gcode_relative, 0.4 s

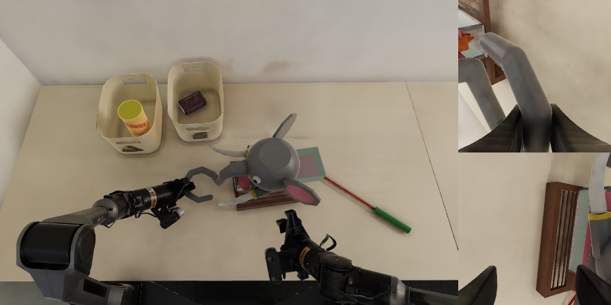R 146 -119 156, 48 26 -83, 82 20 54, 60. L 297 141 71, 42 -63 -65, -18 65 -74, 19. Camera 21 8 915, 42 1 -91, 0 -100 -1

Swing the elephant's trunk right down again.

T2 G91 G1 X0.8 Y-6.5 Z-12.3 A0.0 B2.0 C-1.2 S13.6
